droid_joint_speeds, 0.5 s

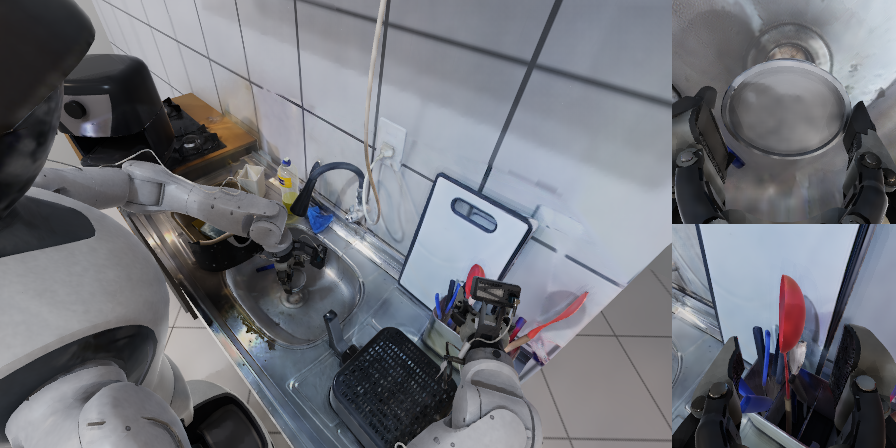R joints -67 -51 99 -85 -41 -41 32, 575 -362 246, 84 52 -18, 52 -85 0, 66. L joints 29 -66 -12 -80 32 3 -69, 424 84 -24, 10 -11 -99, -77 -64 0, 84. Camera 127 -417 809, 48 50 -72, 73 -69 1

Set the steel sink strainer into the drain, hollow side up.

[0.29, -0.07, -0.30, 0.28, -0.17, 0.05, -0.17, 0.46, 0.11, -0.15, 0.07, 0.37, 0.08, -0.12, 0.25, 0.39]
